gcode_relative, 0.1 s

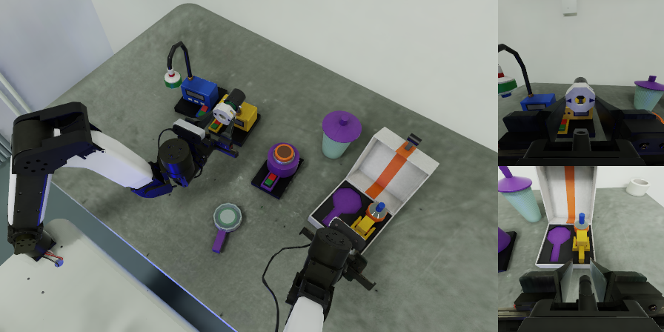R 398 -272 70, 76 -11 -64, -14 -99 0, 30. L 473 124 130, 99 13 -1, 13 -99 0, 52. Camera 80 -241 821, 40 29 -87, 59 -81 0

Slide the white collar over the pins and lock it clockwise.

T1 G91 G1 X0.0 Y0.0 Z0.0 A0.0 B0.0 C0.0 S30.5
T2 G91 G1 X1.6 Y0.0 Z0.3 A0.0 B0.0 C0.0 S41.3
